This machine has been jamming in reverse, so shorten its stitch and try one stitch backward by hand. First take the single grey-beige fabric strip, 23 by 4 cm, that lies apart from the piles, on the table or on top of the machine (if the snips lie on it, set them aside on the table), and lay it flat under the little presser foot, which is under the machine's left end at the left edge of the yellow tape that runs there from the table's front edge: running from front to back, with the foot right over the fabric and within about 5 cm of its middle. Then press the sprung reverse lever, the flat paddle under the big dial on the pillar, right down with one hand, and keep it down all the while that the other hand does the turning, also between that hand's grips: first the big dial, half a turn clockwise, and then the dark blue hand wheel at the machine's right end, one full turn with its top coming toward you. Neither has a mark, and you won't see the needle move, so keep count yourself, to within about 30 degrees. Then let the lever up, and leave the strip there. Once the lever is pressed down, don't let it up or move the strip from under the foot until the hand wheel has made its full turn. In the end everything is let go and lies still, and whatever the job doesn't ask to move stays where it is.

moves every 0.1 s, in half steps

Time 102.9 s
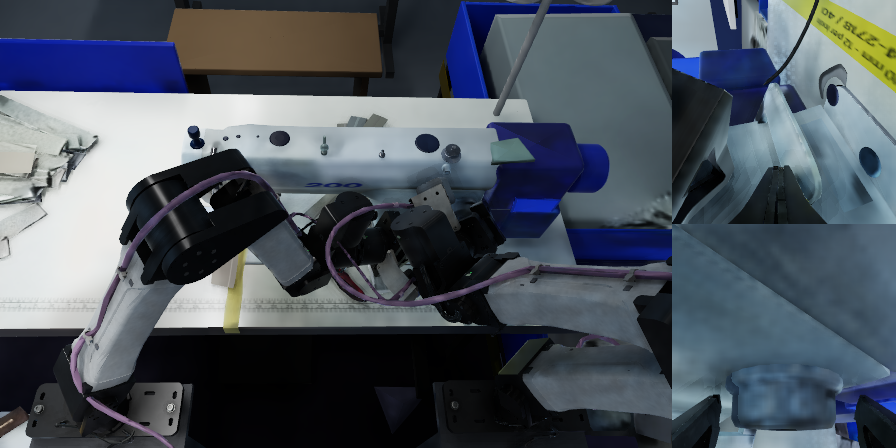C558 R557662355539539583570429501068 L546675350591530528472595491000

R494492500500498496484 L494514498
R496492502498498496484 L494514498
R498494502498500498484 L494514498
R500492502500502498487 L496514496
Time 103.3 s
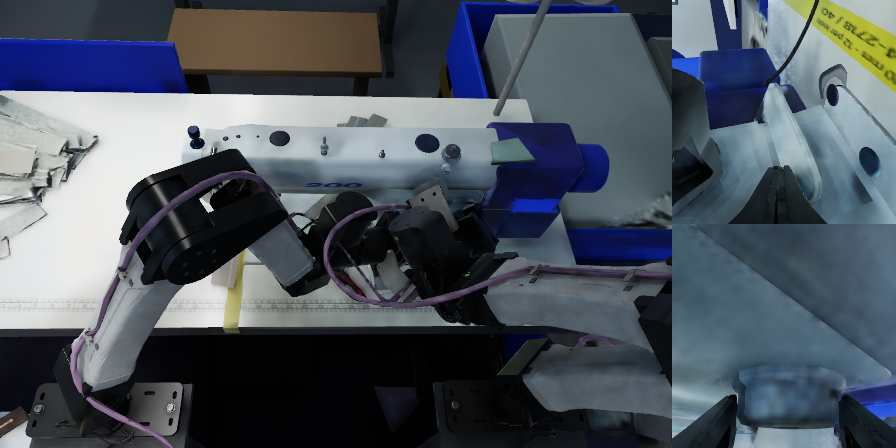C558 R556662355538540584569428502051 L546675350591530528472595491000

R500492502502502500492 L496512496
R500494502502502500492 L496512496
R500494502502502500492 L496512498
R500494502 L494514498
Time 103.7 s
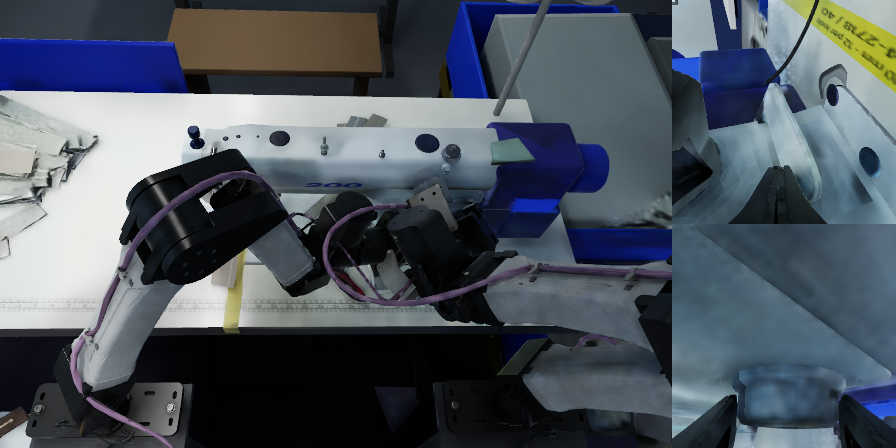C558 R556662355539540583569428503051 L546675350591530528472595491000

R500494502 L494514498
R500494502 L496512496
R500494502 L496514496
R500494502 L496512496
R500494502 L496512498
R500494502 L494512498
R500494502 L494514496
R500494502 L496512496
R500494502 L496512496
R500494502 L496512498
R500494502 L494512498
R498498502501500508490 L496512498
R496502502501498516490 L496514496
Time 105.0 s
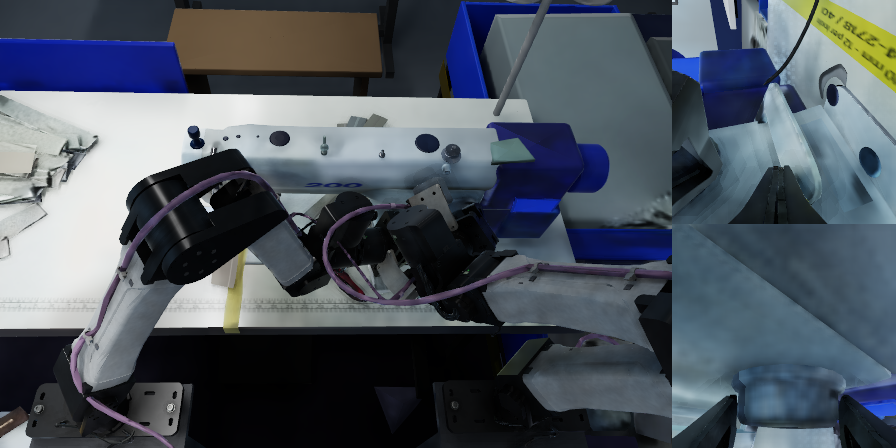C558 R556662355539540583569428503051 L546675350591530528472595491000

R494504500500498530490 L496512496
R490504499499496546490 L496512496
R488504499498496558490 L494512498
R486504499500496562490 L494514498
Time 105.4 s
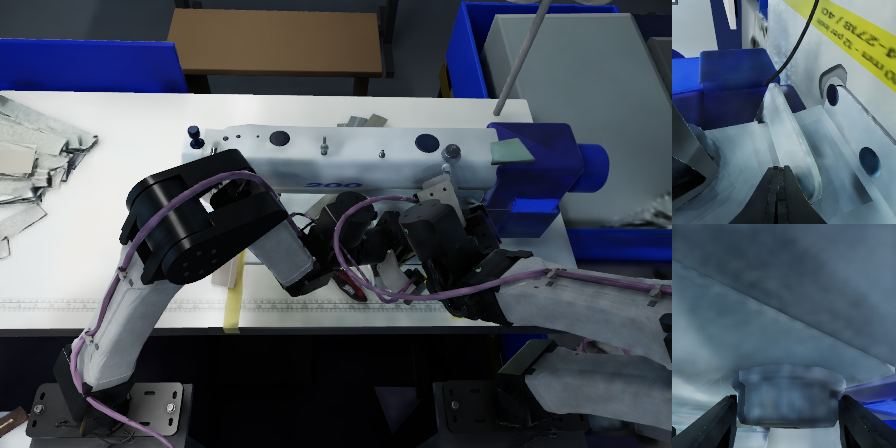C558 R556662355532547582580441503051 L546675350591530528472595491000

R486502499500496564490 L496512498
R484502499502496564490 L496512496
R484502499502496566490 L496512496
R484500499504496566490 L496512496
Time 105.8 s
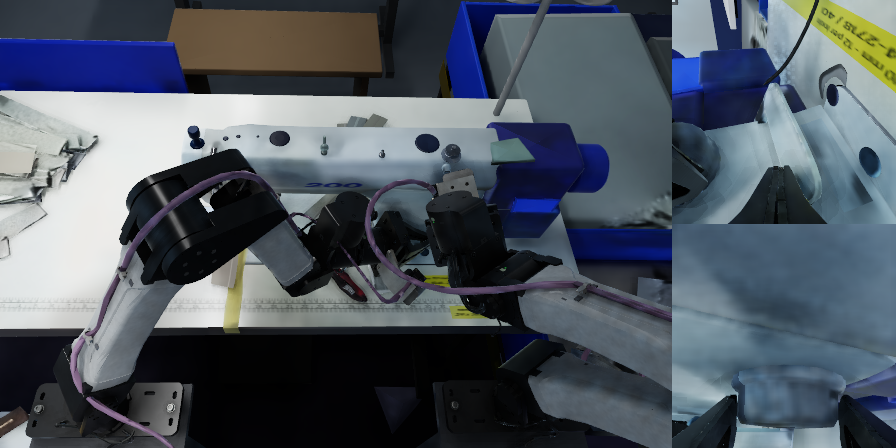C558 R556663355518555582593464503051 L546675350591530528472595491000

R482500499504496568490 L496512498
R482498499504496568490 L494512498
R482496499503498570490 L496512498
R482496499503498570490 L496514496
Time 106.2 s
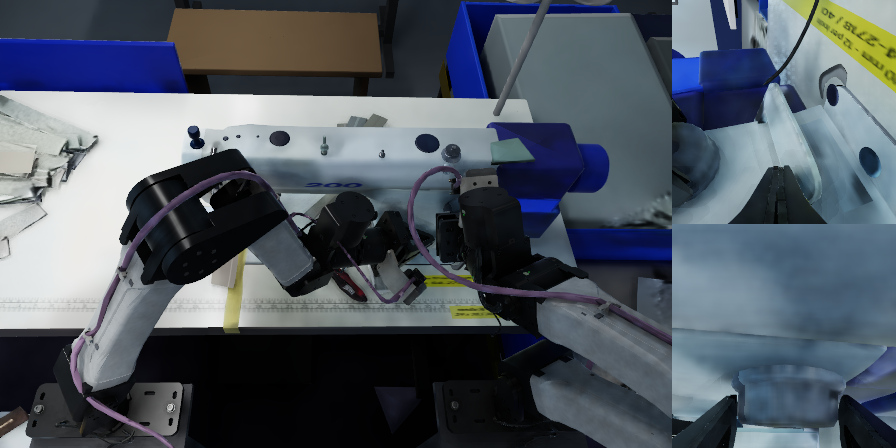C558 R555663355503558581600491503051 L546675350591530528472595491000

R482494499505498572490 L496512496
R482492499505498572490 L496512496
R482490501505498574490 L494512498
R482488501505498574490 L494512498
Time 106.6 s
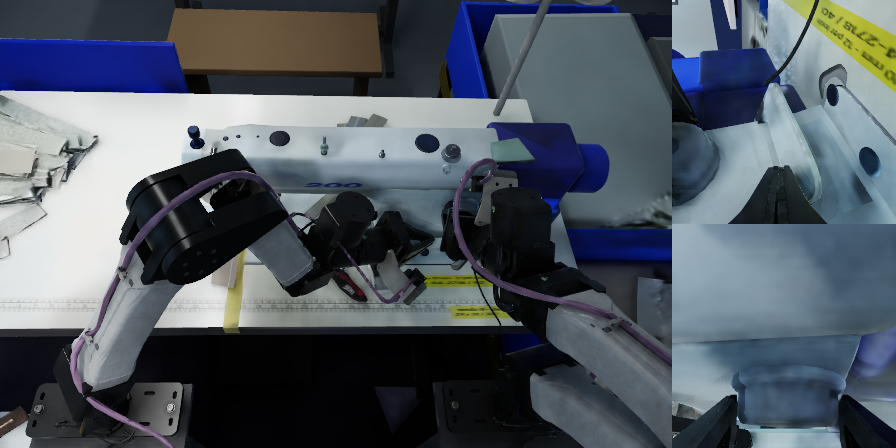C558 R555663355489558581599515503051 L546675350591530528472595491000

R482486501505500574490 L494514498
R484484501507500575490 L496512496
R484482503507500575490 L496512496
R486480503507500577490 L496512496
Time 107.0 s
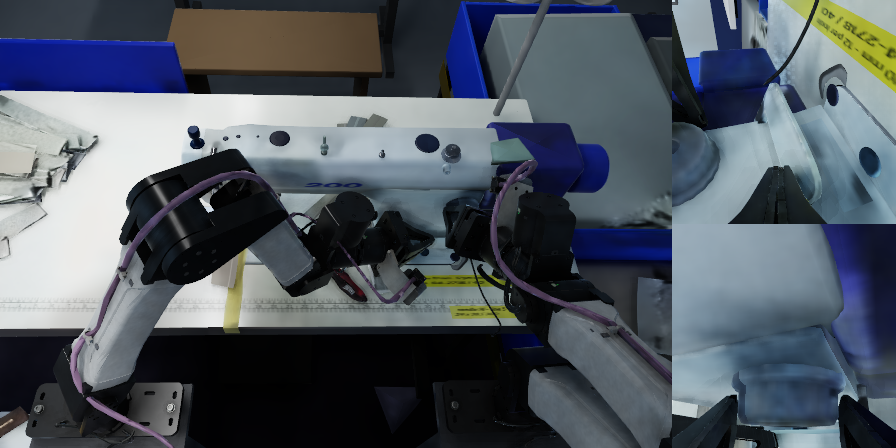C558 R554663355473552581590545501051 L546675350591530528472595491000

R490482503507500573490 L494512498
R494484504506502569490 L494514498
R496486502504504554490 L496512498
R500490502503504542490 L496512496
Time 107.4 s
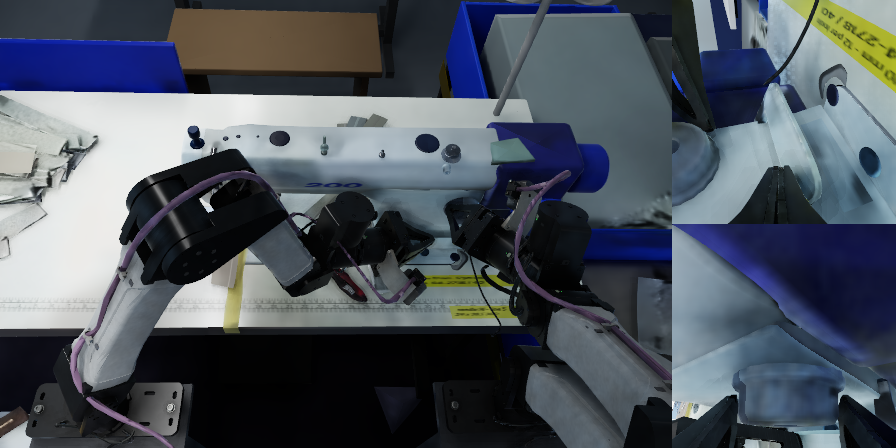C558 R554662355462544582576565501051 L546675350591530528472595491000

R502492502502506532490 L496512496
R502492502502504526526 L496514496
R502492502503504520526 L494512498
R498496498503500516518 L494512498
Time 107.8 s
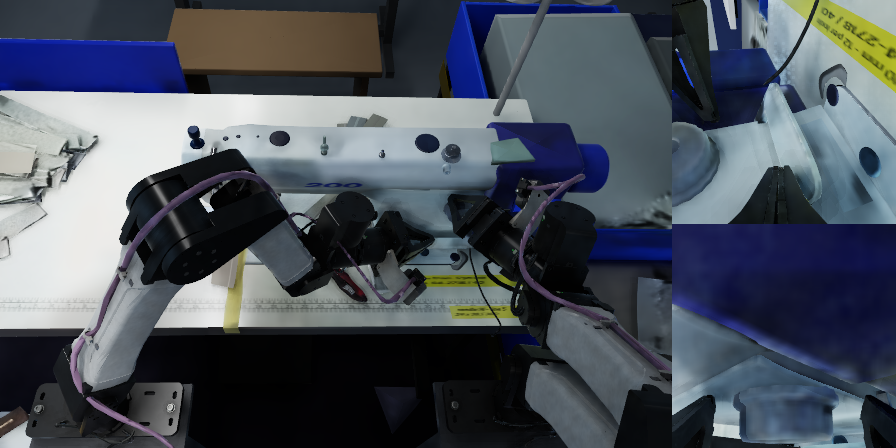C558 R556660356464539585571570498074 L546675350591530528472595491000

R487506489499494512500 L494514498
R487506489499492512500 L496512496
R487504489499492510500 L496514496
R487506489499492510500 L496514496
R487506489499492510500 L496512498
R487508489499492510500 L494512498
R487506489499492510500 L496512498
R487506489499492510500 L496512496
R487506489499492510500 L496512496
R487506489499492510500 L496514496
R487506489499492510500 L494514498
R487506489499492510500 L494512498
R487506489499492510500 L494514498
R487506489499492510500 L496514496
R487506489499492510500 L496512496
R487506489499492510500 L496512496
R484516471491490511500 L494514498
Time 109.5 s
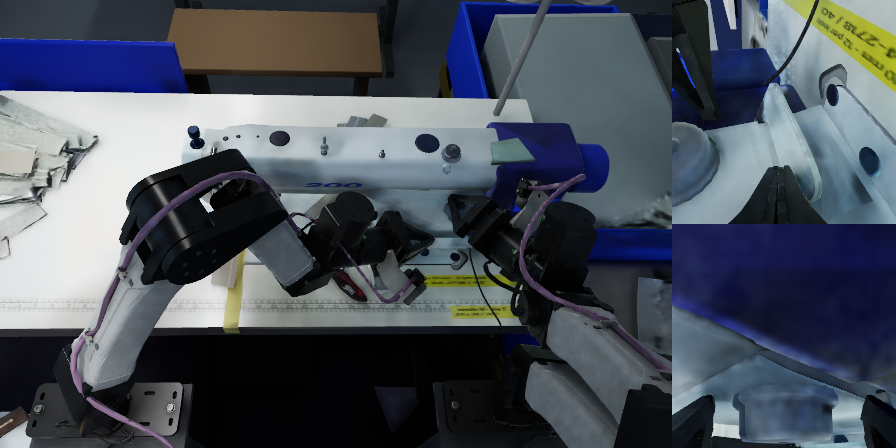C558 R556661356464539585571570497075 L546675350591530528472595491000

R483528455483486513500 L494512498
R492522433479486519500 L496514496
R496522414472484522500 L496512496
R507506418468490528500 L496514496
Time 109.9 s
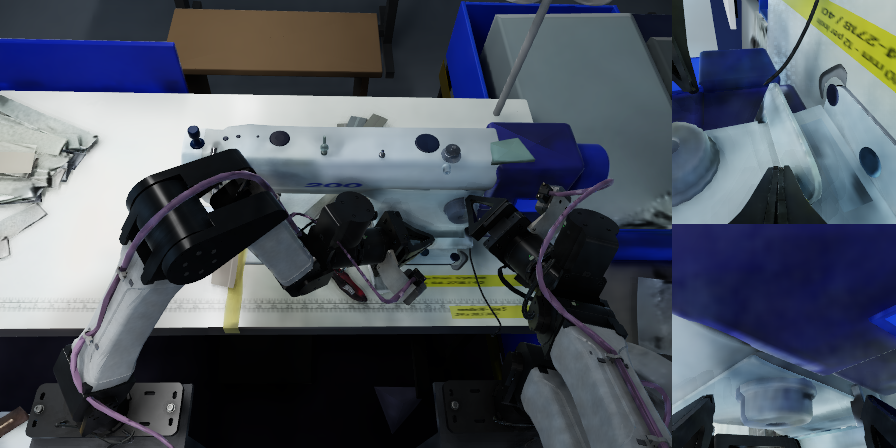C558 R563655352471538588570571493075 L546675350591530528472595491000

R515500429464496534500 L494512498
R516506439455498541506 L494512498
R512510443455500547506 L496514496
R506510446455500551507 L496514496
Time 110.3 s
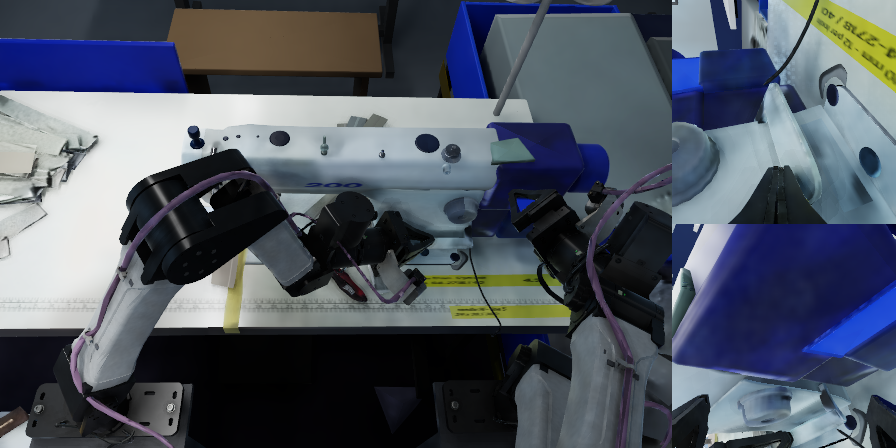C558 R575649348481547586563573474081 L546675350591530528472595491000

R503506450458502553500 L496512496
R507498458462506554505 L494514498
R510490465468508554500 L494514498
R514486477470512556500 L494512498
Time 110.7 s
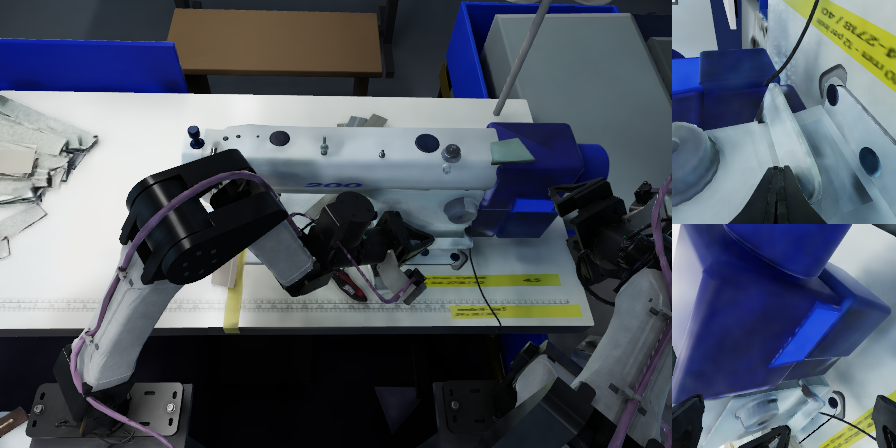C558 R587645344486560579547574452086 L546675350591530528472595491000

R517482487472514556500 L496514496
R520482501476516557500 L496512496
R526482508476520555500 L496512496
R506494504483516549500 L494514498
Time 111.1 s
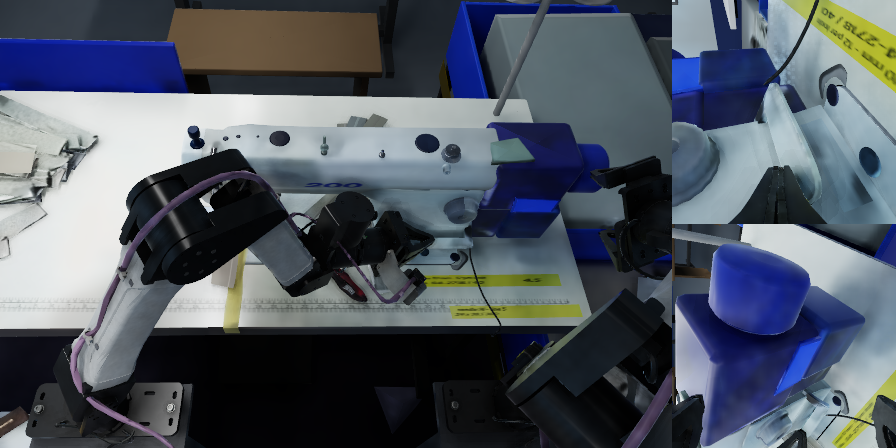C558 R598640346487569571530571437086 L546675350591530528472595491000

R505494510483518549500 L494512498
R511494517481520551500 L496512496
R507498516483516549500 L496512496
R505502522477516547500 L496512496
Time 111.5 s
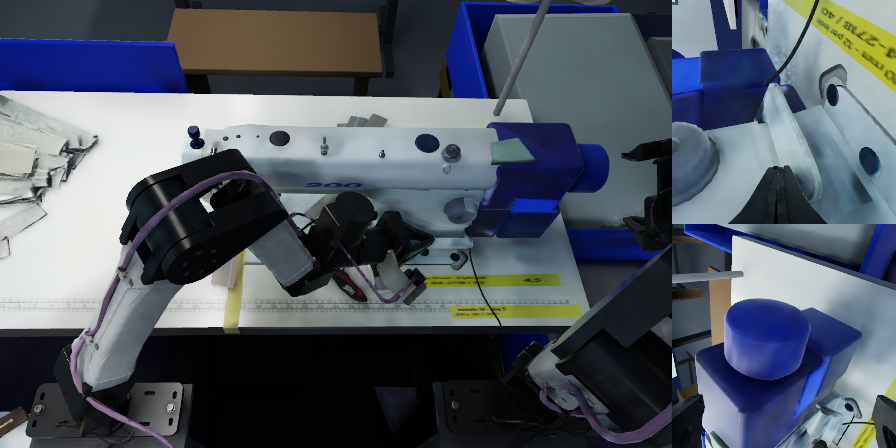C558 R607636350489574566516567427086 L546675350591530528472595491000

R499506522469518546500 L494514498
R494508530461516542500 L494512498
R484518529455514539500 L496512498
R465530520449510537500 L496512496
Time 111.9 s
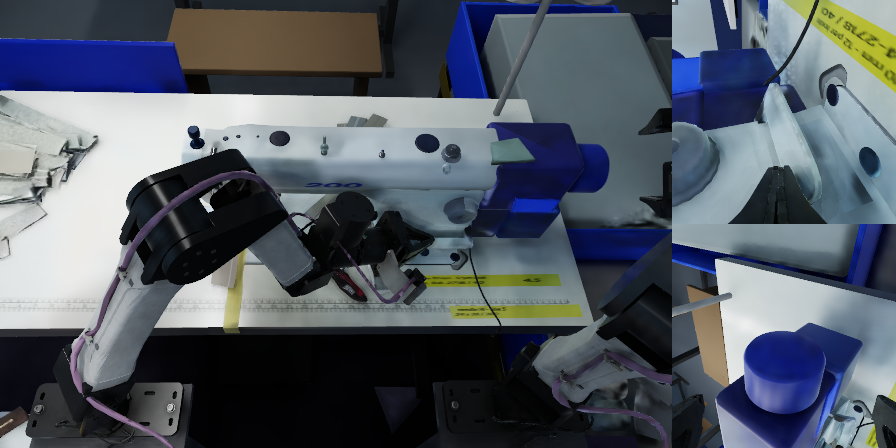C558 R613633358491584554507554416086 L546675350591530528472595491000

R455536513447508537500 L496514496
R452536495458506535500 L496512496
R451536489464506534500 L494512498
R451534487468504534500 L494512498
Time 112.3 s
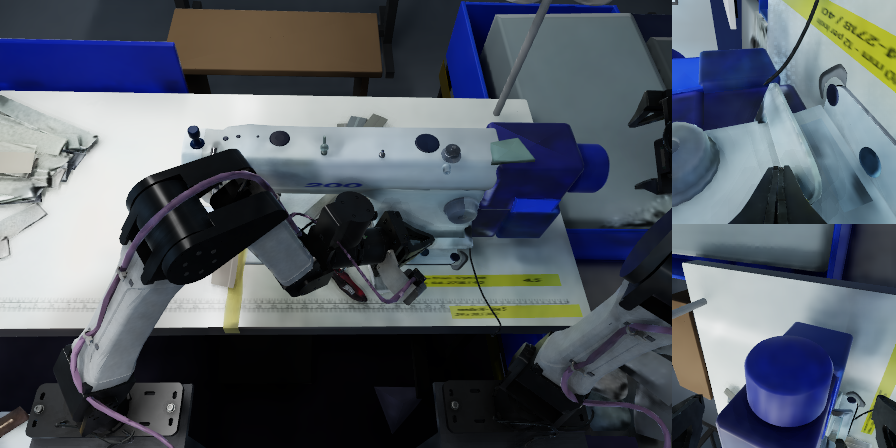C558 R612634362491592539504539408086 L546675350591530528472595491000

R454530495472502532500 L494512498
R452530499474500532500 L496512496
R453530489478500533500 L496512496
R455528489482500531500 L496512496
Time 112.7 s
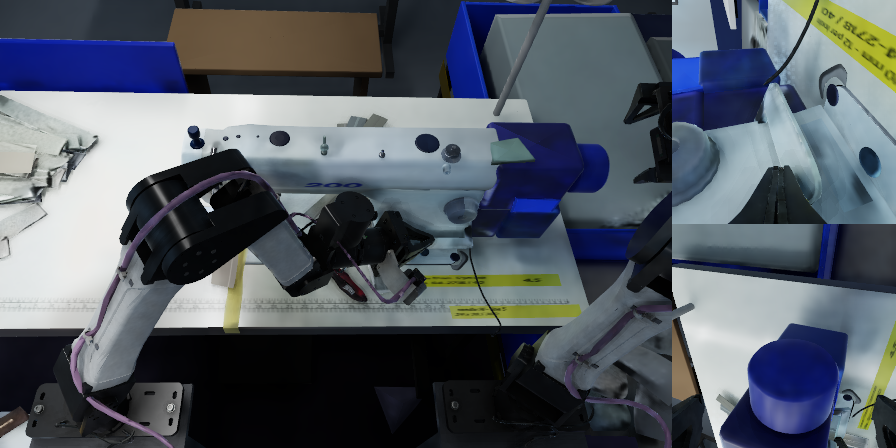C558 R612635365491595531504532405086 L546675350591530528472595491000

R454526491486500531500 L496512498
R456526499486500531500 L494512498
R456526497488500531500 L496512498
R456528491488500531500 L496512496
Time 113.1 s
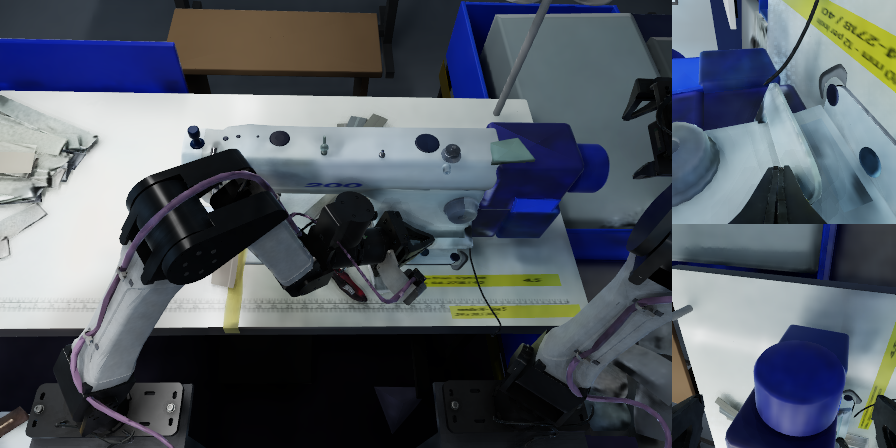C558 R612635367492595529504530405086 L546675350591530528472595491000

R455528485490500531500 L496512496
R455526485490500531500 L496512496
R455526485490500531500 L494512498
R455526485492500532500 L494512498
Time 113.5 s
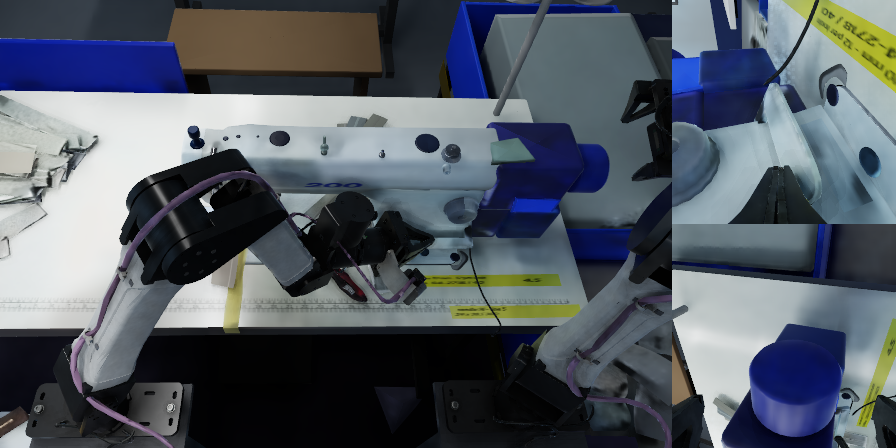C558 R611636366490596527503527404086 L546675350591530528472595491000

R459522489494498530500 L496512498
R464518492496498526500 L496514496
R472510496499498520500 L496514496
R480504499501500514500 L496512496
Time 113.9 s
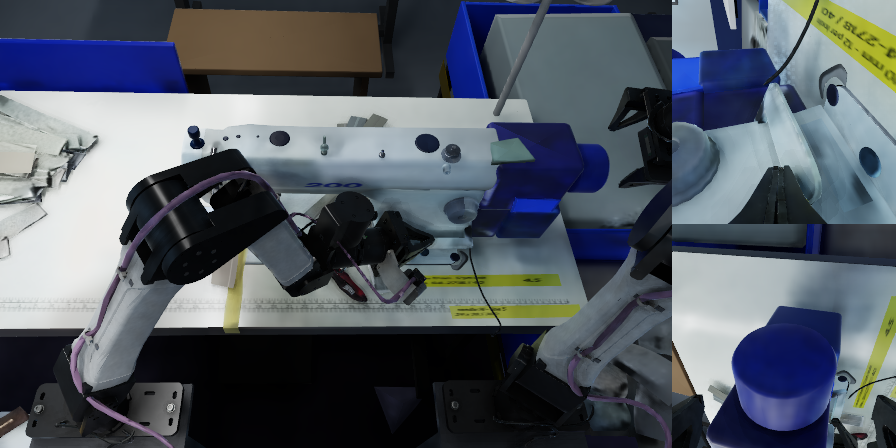C558 R608638365481595524501525403086 L546675350591530528472595491000

R488500501501500508500 L494512498
R496498502 L494512498
L496512498
L496514496
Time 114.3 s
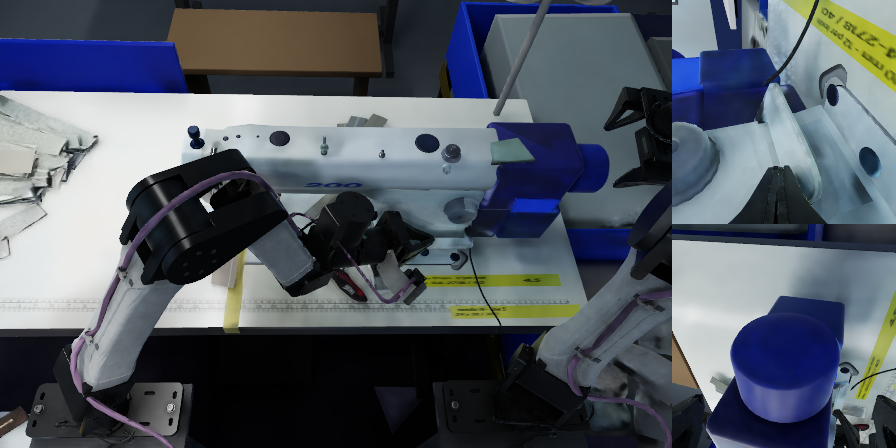C558 R606638365478594525500525403086 L546675350591530528472595491000

L496512496
L496512496
L494514498
L494512498
L496512498
L496512496
L496514496
R500506498492502497500 L496512496
R500512494484502497500 L496512498
R494526498470502498500 L494512498
R488536501460502497500 L494512498
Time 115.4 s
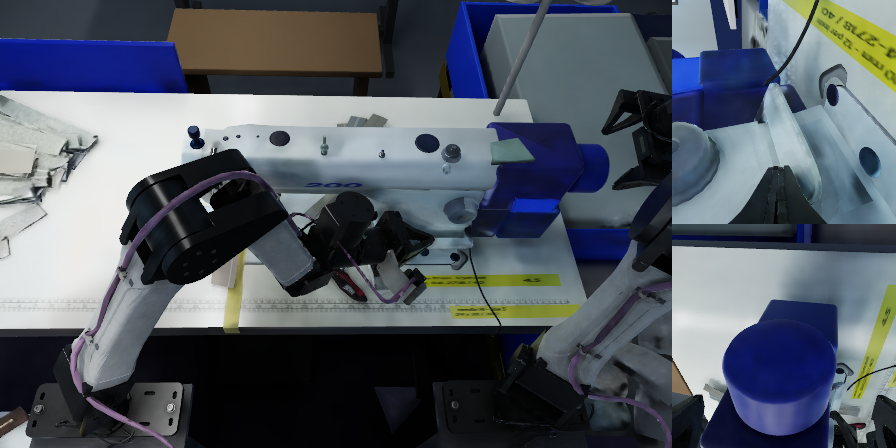C558 R606640365478596519499520402086 L546675350591530528472595491000

R483546511458500497500 L496514496
R483552513458500497500 L496512496
R488546503468502498500 L496514496
R492538493474502496500 L494514498
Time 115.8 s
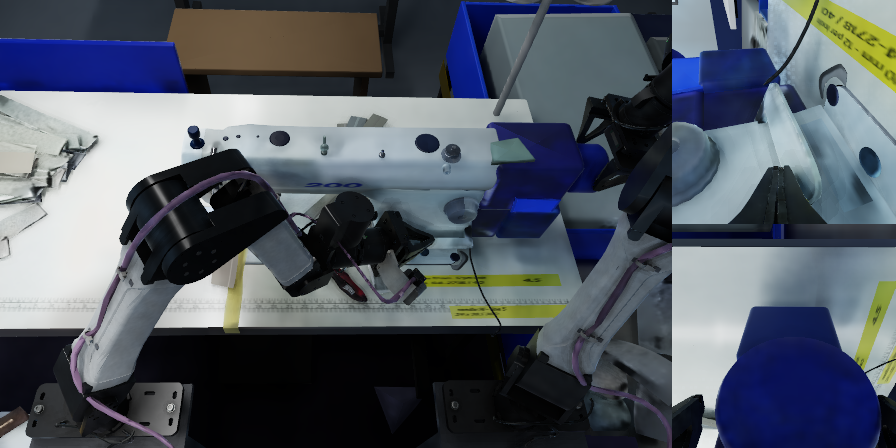C558 R604649369478598500501500400086 L546675350591530528472595491000

R495524488482502497500 L494512498
R495518488488502499500 L496512496
R495512490490500499492 L496512496
R495508490492500499492 L496512496
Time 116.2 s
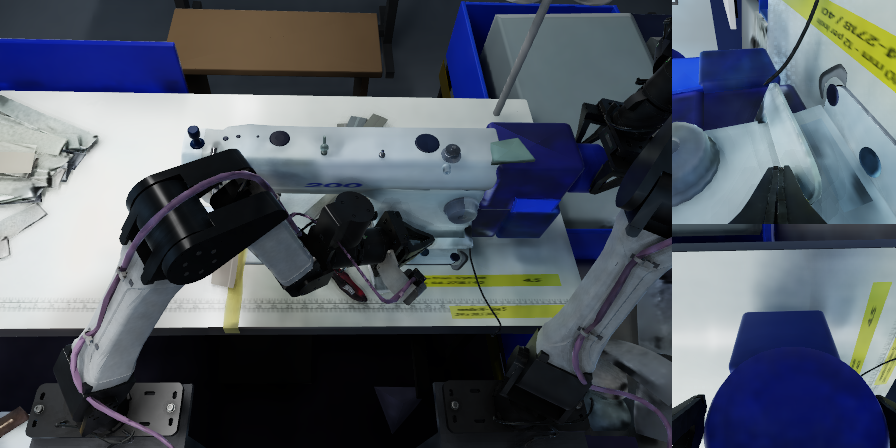C558 R603651369479598495500495400082 L546675350591530528472595491000

R495508490492500499484 L494512498
R494506494496500500488 L494512498
R494506496496500500491 L496512498
R494506496496500500492 L496514496
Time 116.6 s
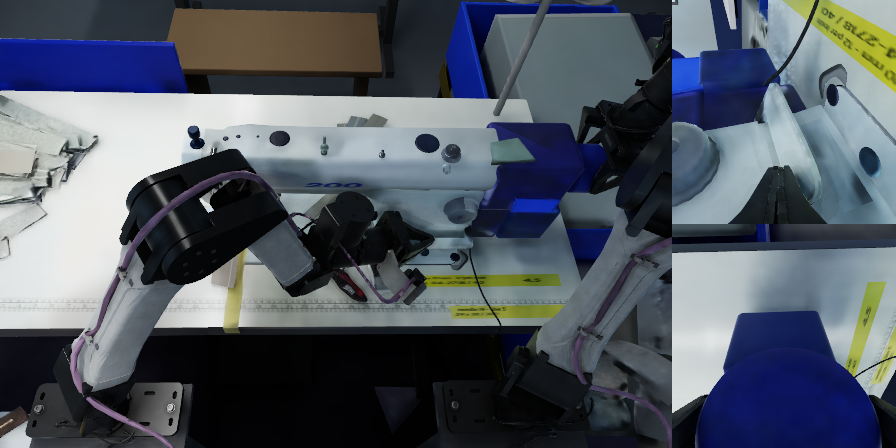C558 R603651368479598494500494400077 L546675350591530528472595491000

R494506496496500500492 L496514496
R498506506506498500490 L496512496
R499506516516498499490 L494514498
R499506518530498500490 L494512498
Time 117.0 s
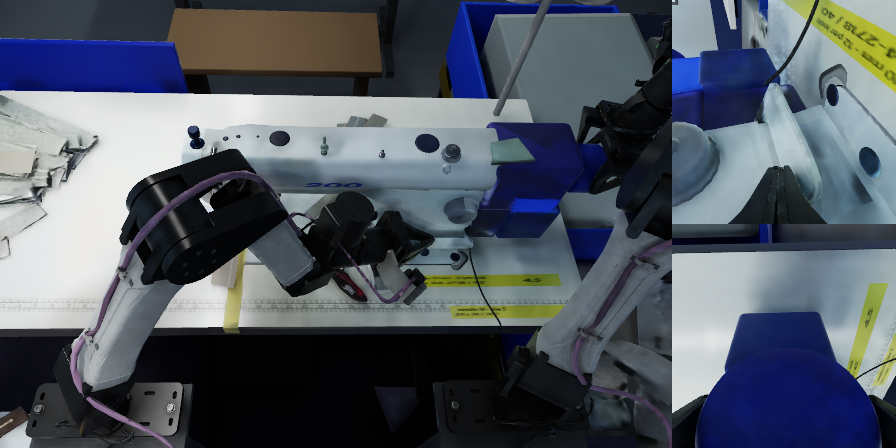C558 R603651368480598497500497400077 L546675350591530528472595491000

R501504522542498501490 L496512498
R501504522550498501490 L496514496
R501502522552496503490 L496514496
R501500522554496504490 L496512496
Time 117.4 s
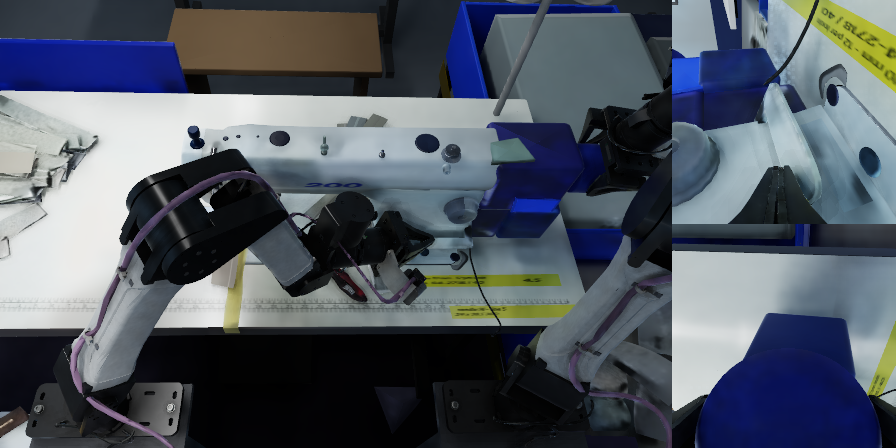C558 R603651369481597518500518402077 L546675350591530528472595491000

R501498522554496504490 L496512498
R499496522556496504490 L494512498
R499494522556494502490 L494512498
R501492520556494502490 L496514496
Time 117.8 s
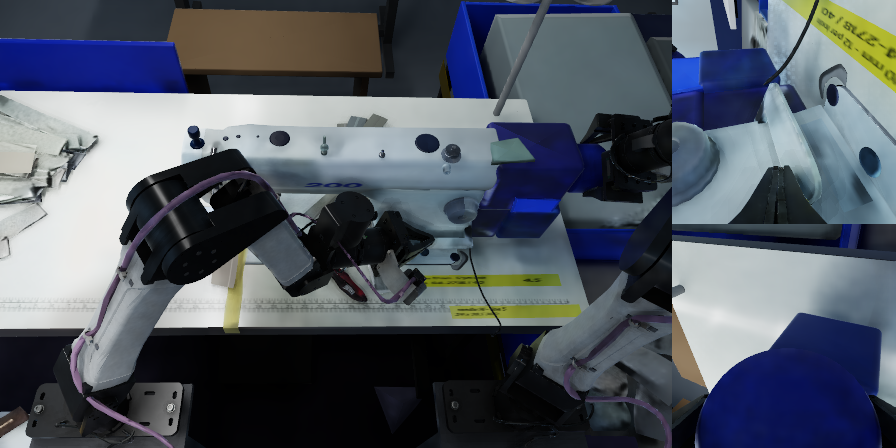C558 R603651369481589542500543410077 L546675350591530528472595491000

R501492520556494502490 L496512496
R499490518556494502490 L496512496
R497488518556494502490 L494514498
R499486518556494502490 L494512498
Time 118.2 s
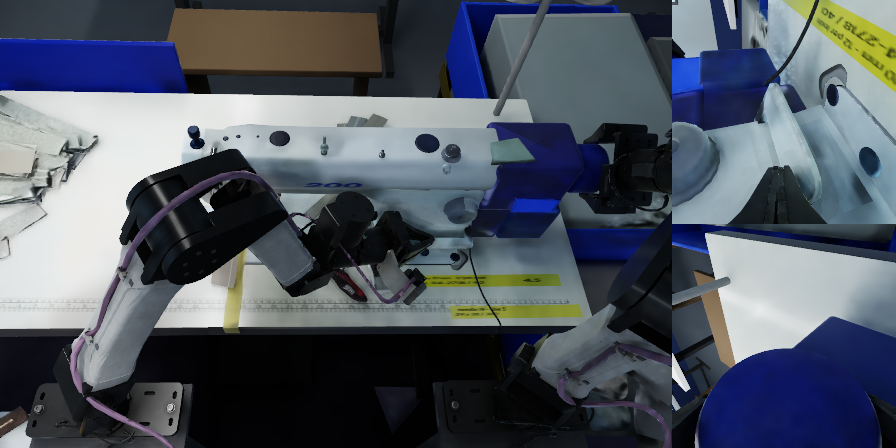C558 R603651370481575563500564423077 L546675350591530528472595491000

R499484516556494502490 L494514498
R499482516556494500490 L496512496
R501480516558494498490 L496514496
R501476514558496498490 L496512496
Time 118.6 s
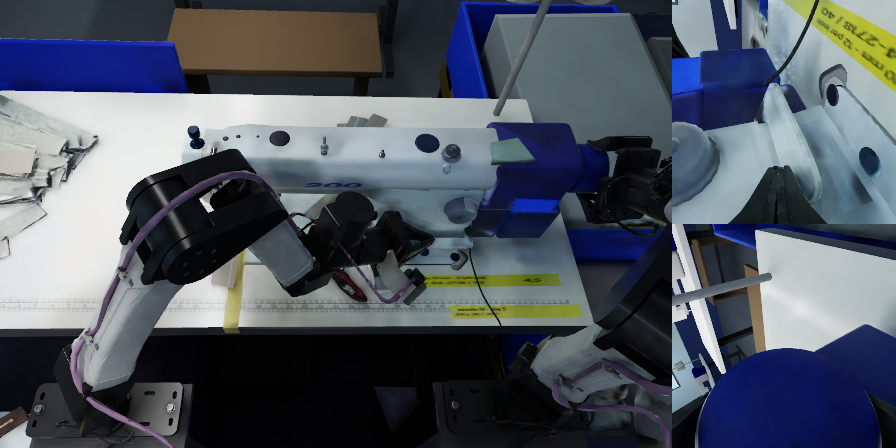C558 R603650370481557580500582442077 L546675350591530528472595491000

R501474514558496496490 L494514498
R501470512558496496490 L494512498
R501466512559496494490 L496512496
R501462510561496492490 L496512496
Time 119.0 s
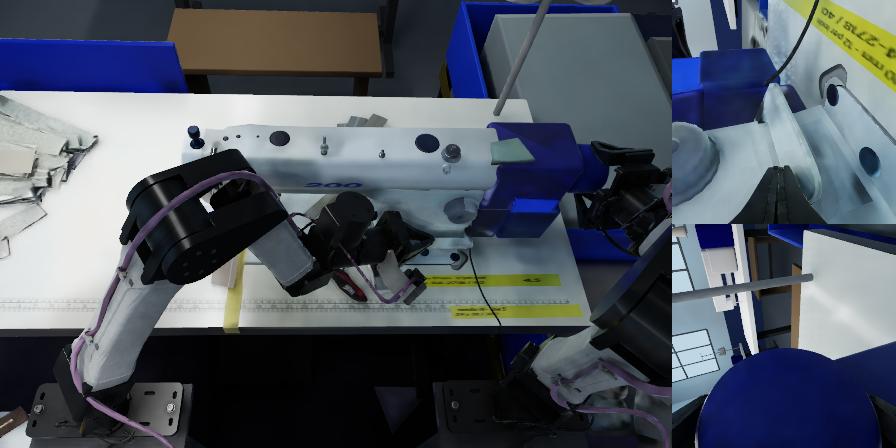C558 R603650370481534592500594465077 L546675350591530528472595491000

R499456508563494490490 L496512496
R498464506557496492490 L494512498
R496472502550496495490 L496512498
R494486502536496498490 L494514498
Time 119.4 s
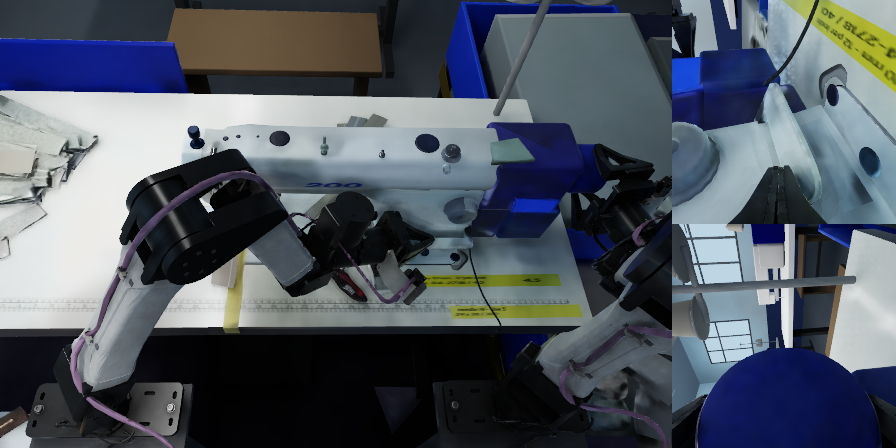C558 R603649370480511597500599489077 L546675350591530528472595491000

R494502500522498501490 L496512496
R494500500512498501514 L496512496
R494502500504498502513 L496512496
R494502500502498502510 L494512498
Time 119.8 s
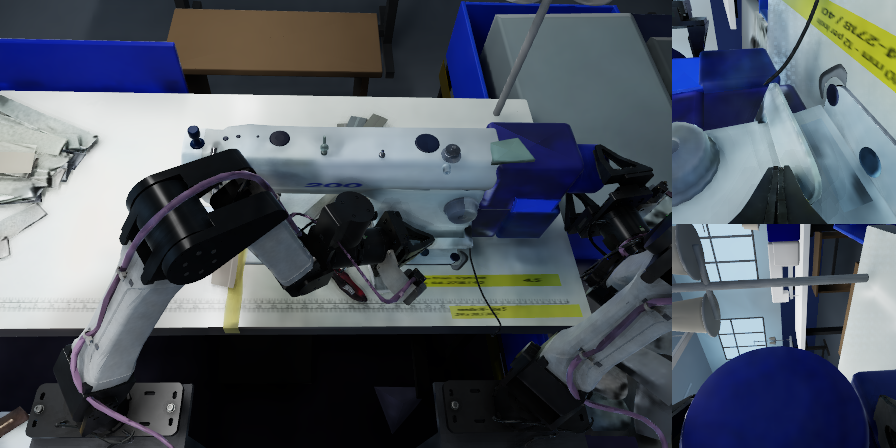C558 R603651371480505598497600494088 L546675350591530528472595491000

R498494500 L494512498
R498492500504500494500 L496512496
R498492500504500494500 L496512496
R496506496494500498500 L496512496
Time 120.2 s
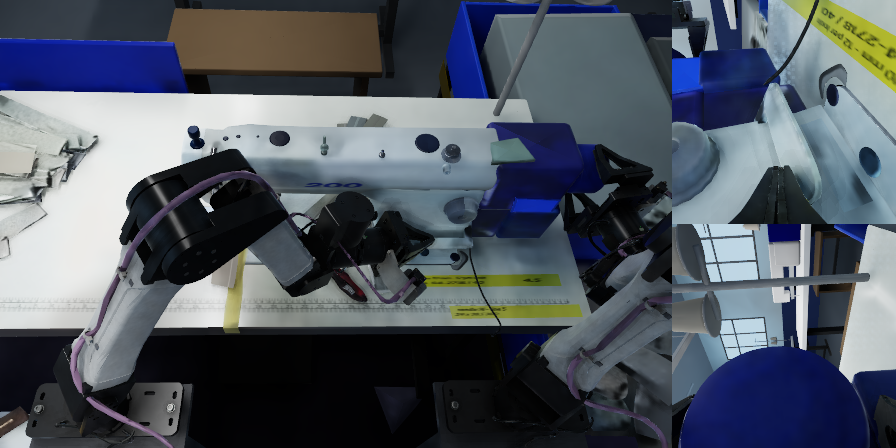C558 R603651371480505598496600494088 L546675350591530528472595491000

R496518494486498501500 L494514498
R495522488476498502500 L494514498
R495524484468498506500 L496512498
R495524478462496506500 L496512496
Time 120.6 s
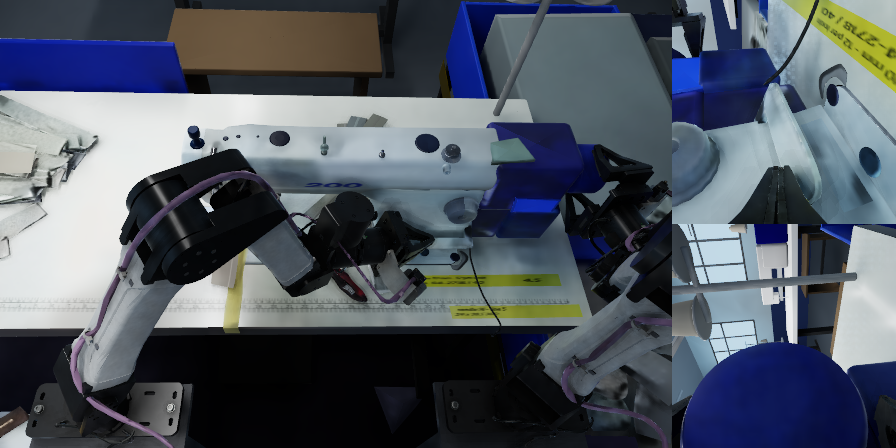C558 R603651370480511597497599488089 L546675350591530528472595491000

R496522476458496505500 L496512496
R496522474454496505500 L496512496
R498522472452498505500 L494512498
R500518472448500503500 L494514498
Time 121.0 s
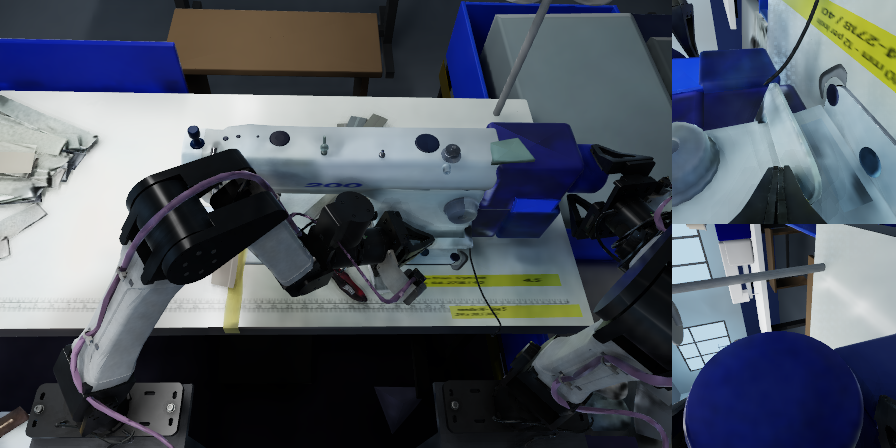C558 R602651368478529593497595470089 L546675350591530528472595491000

R502516472444502502500 L494514498
R500512474440502500500 L496512496
R500510474438502498500 L496514496
R498508474438502498500 L496514496
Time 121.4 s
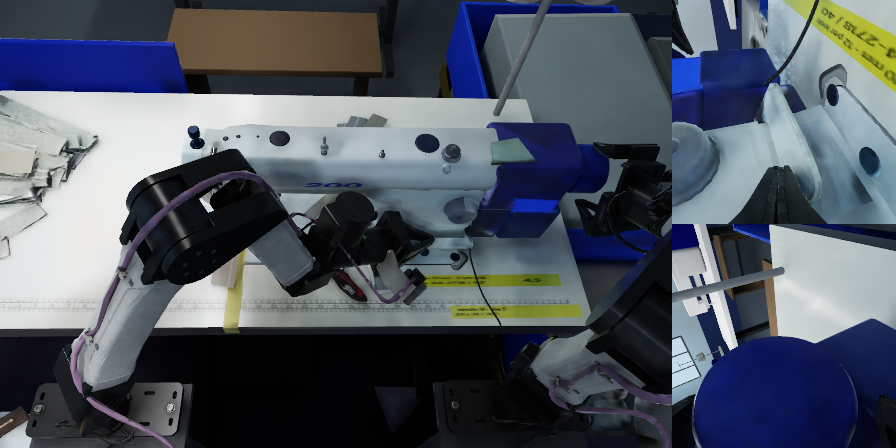C558 R603650367479554582497583444089 L546675350591530528472595491000

R496506474438500498500 L494512498
R498506476438500500500 L494512498
R497506478438500500500 L496514496
R498504476438500500500 L496512496
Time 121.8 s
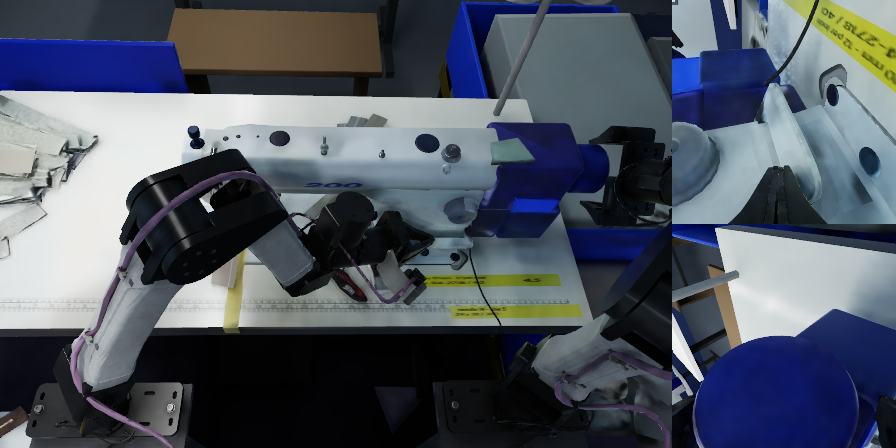C558 R603650367478575563498564423089 L546675350591530528472595491000

R498500476438500500500 L496512496
R498498474438500498500 L494514498
R498496474440500498500 L494514498
R496498472440502500500 L496512498
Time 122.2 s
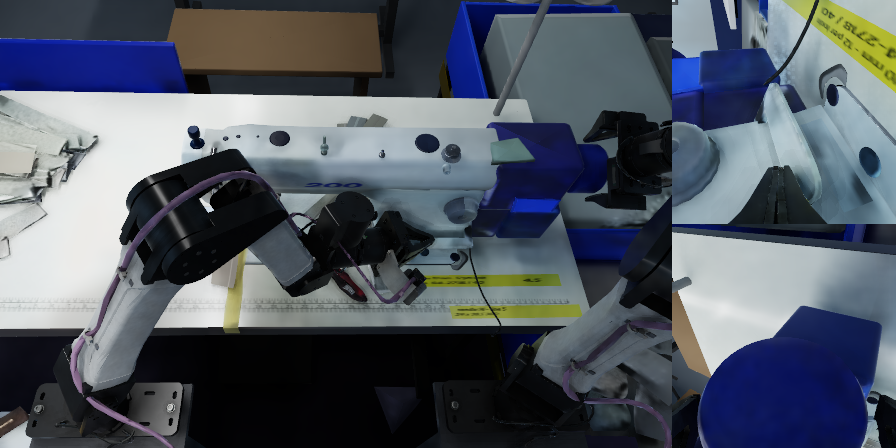C558 R603649368478589539500540409089 L546675350591530528472595491000

R496498470438504500500 L496512496
R496500472438504500500 L496514496
R496500472438504500500 L496512496
R496504472446504500500 L494512498
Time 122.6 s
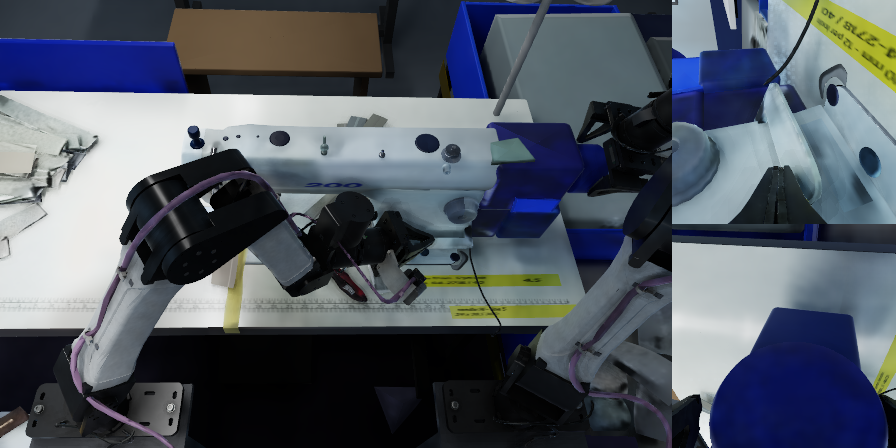C558 R603650370479597515501516401089 L546675350591530528472595491000

R496506470452504501500 L494512498
R494504472458504501500 L494512498
R495500480468502500500 L496512496
R497498486476502500500 L496512496
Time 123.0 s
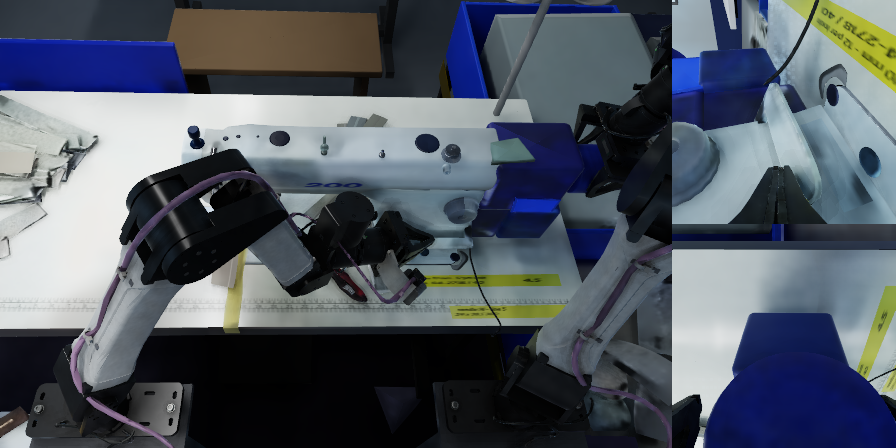C558 R603653370479598499501499400089 L546675350591530528472595491000

R499494486482502501500 L496512496
R501490484486502501500 L494512498
R501490484490502499500 L494512498
R499488484492502499492 L496512496
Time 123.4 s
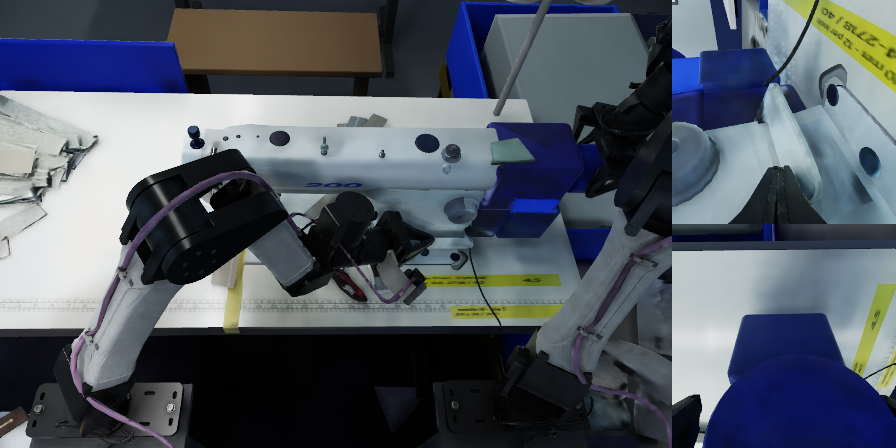C558 R603654369479598495501495400089 L546675350591530528472595491000

R499488486494502500492 L496514496
R499488488494502500484 L496512496
R501490492496502500486 L494512498
R500492498500502500491 L494514498
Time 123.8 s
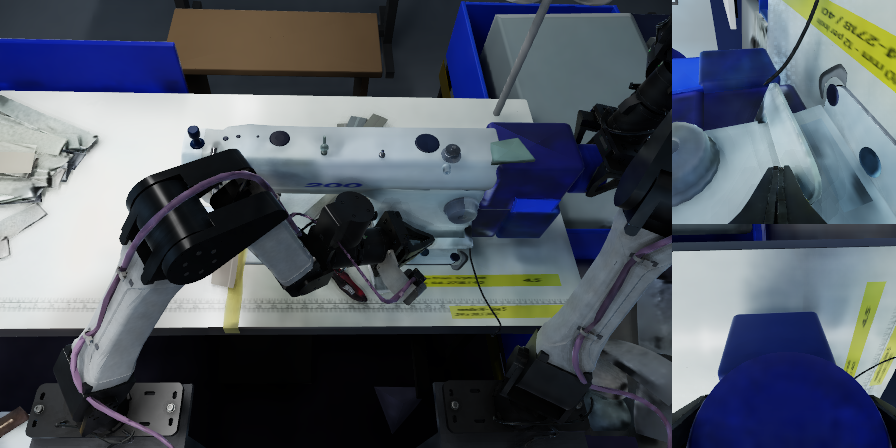C558 R603653368479597492501492400076 L546675350591530528472595491000

R500492498500500500492 L494512498
R500492498500500500492 L496512496
R500492498 L496512496
R500492498 L496514496
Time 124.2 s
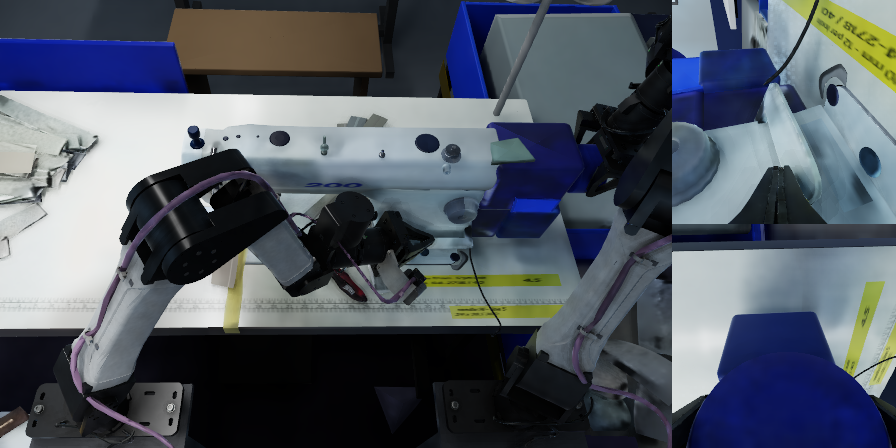C558 R603653368479597491501491400076 L546675350591530528472595491000

R500492498 L494514498
R500492498 L494512498
R500492500 L496512498
R500492500 L496512496
R498494500 L496512496
R498494500 L496514496
R498494500 L494514498
R500494500 L494512498
R500494500 L496512496
R500494500 L496512496
R498494500 L496514496
R498494500 L494514498
R501494508512500499490 L494512498
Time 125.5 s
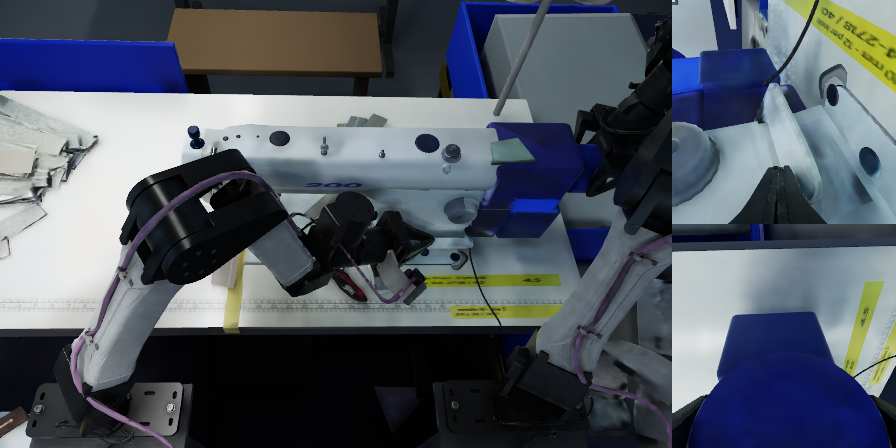C558 R603653368479597491501491400076 L546675350591530528472595491000

R505494518520500499490 L496512498
R505494520534498498490 L496514496
R504494524550498499490 L496512496
R504492526558498498490 L496512496
